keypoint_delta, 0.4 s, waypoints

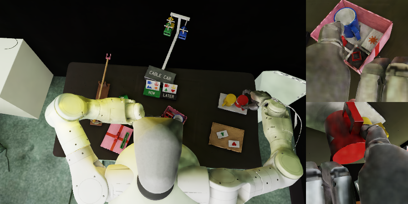R 506 1229 452, -36 93 11, -28 1 -96, 55, tips -37 -64 203, -35 -130 203, -16 -76 100, 4 -80 92, 22 -87 79. L 23 1180 295, 94 34 2, -27 77 -57, 75, tips -45 64 199, -44 152 197, -12 79 98, 5 80 91, 25 86 80. Camera 1310, -1 94 34, 100 1 0

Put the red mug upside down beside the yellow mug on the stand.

R502504500488500458512499540i500501500m500500500 L500501500499502498501495502t500500500i500499500
